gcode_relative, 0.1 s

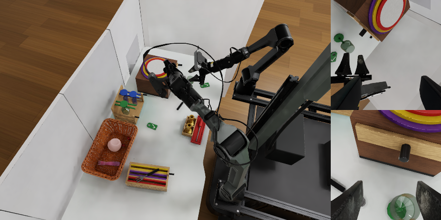R 307 -242 155, 75 13 -65, 25 -97 9, 55. L 358 -49 362, 28 -74 -62, 64 -34 69, 64. Camera 206 568 1107, 15 -50 -85, -96 -29 0

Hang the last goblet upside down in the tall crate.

T1 G91 G1 X-4.4 Y-5.3 Z-6.4 A0.8 B0.6 C-2.1 S54.8
T2 G91 G1 X0.0 Y0.0 Z0.0 A0.0 B0.0 C0.0 S64.2
